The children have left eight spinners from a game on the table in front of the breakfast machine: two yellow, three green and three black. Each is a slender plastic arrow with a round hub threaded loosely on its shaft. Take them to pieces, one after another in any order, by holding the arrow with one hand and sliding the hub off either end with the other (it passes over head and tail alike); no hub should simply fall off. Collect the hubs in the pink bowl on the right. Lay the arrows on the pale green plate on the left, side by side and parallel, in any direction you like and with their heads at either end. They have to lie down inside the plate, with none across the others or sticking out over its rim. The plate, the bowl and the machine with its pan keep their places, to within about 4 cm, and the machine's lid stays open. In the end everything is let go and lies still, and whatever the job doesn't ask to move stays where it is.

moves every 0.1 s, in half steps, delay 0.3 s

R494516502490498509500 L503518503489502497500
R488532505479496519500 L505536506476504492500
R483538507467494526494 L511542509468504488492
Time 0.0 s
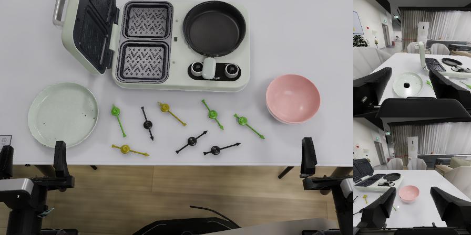C570 R562667299495506600600500505084 L417664295496506600600503504084

R481536509464494529494 L513540512465506485492
R478522509466496531494 L516526512468506485492
R480508510470498532500 L518516514470506484500
R478502511470498532500 L520510517468504483494
R475500511467500532500 L521506521470504481500
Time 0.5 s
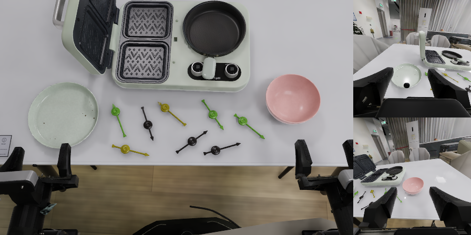C570 R560675299490523597599514507078 L419672296499524597600499502076

R472498514467500532494 L523506520470502481494
R471498515466500531494 L522508518468502483500
R471498515467502529495 L523512517467500484494
R469498514467504529500 L524512518465500485495
R467496514464504529495 L526512520465498485494
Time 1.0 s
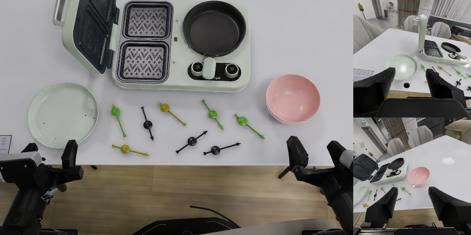C570 R555678301483543589593536501073 L422676299504545589599489501067

R465496515464506529500 L526512520467498487495
R462496515464506526495 L526514520467496490494
R462498515465508523500 L526514520466496492495
R464498516463508522500 L526516523465496494494
R464498516463510522500 L527516524463494495495
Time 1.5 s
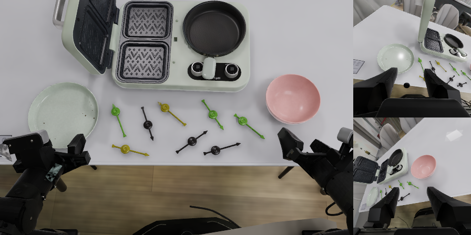C570 R548679303474561575582555484065 L427680302509566575598479506056

R461498516462508520495 L530518524463494495494
R455498516460510522495 L531520523463492495500
R451498514460510522494 L531524523463492498494
R450498513462512520500 L533526522463490501495
R447500512461512519500 L534530520463490503493
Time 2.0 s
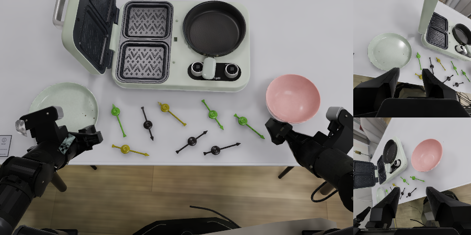C570 R540680307469575559572559463060 L433684308510581557596478515047

R446500511459512517500 L534530520463490506495
R443502511458512516495 L534532518464488508494
R440500508458514516495 L533534516465488509500
R437504505457514514494 L532534512468488509494
R438504502455514513500 L529534509470488511495
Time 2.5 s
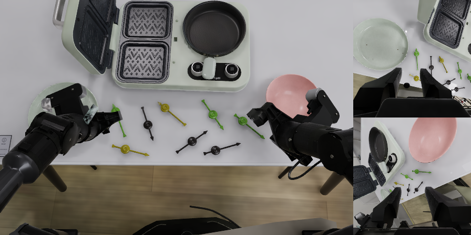C570 R531683311465584542561554442055 L441691315506592538596483524038

R435504499455514510495 L528534505471486512494
R434504497455514510500 L525532502471486515500
R430506493454514509500 L513514494478490511500
R430506490454514509500 L500496484487494509500
R433504485457514506495 L490482480493498507500
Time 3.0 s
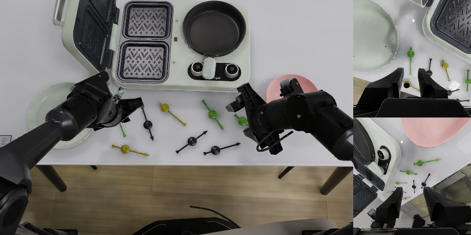C570 R519687316463590521548538421047 L449701321500598521594493534029

R442500480461512505495 L489478478494498505500
R452492476466508504500 L487478479494498505500
R469480474477502504500 L487478479493498507500
R476476473481500503500 L488478481494498505500
R479474470481500503500 L492482485
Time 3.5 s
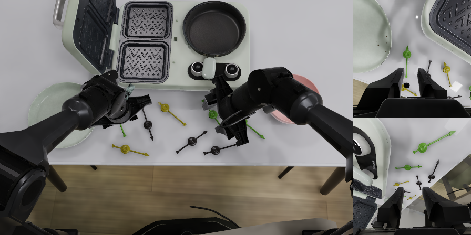C570 R504696320463593502535516408042 L452705323497599516593497537028

R479474470481500503500 L495490491
R482472471481498503500 L496496496
R483468469484498503500
R483466469484498503500
R483466469484498503500
